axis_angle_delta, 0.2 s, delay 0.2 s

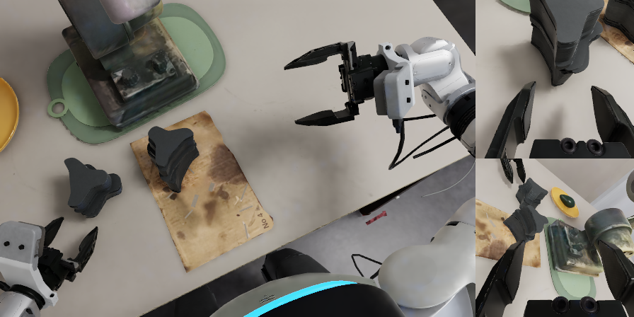R 279 -145 204, 20 97 -16, 75 -5 65, 69. L 268 217 44, 67 -53 -52, -61 -79 1, 53. Camera 75 24 681, 30 -12 -95, -38 -92 0

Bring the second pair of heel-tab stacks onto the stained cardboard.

right position: 0.0 0.0 0.0; gripper: 7.0
left position: 2.6 -2.2 -2.8; rotation: 0.68 0.62 -0.39 1.5; gripper: 5.0
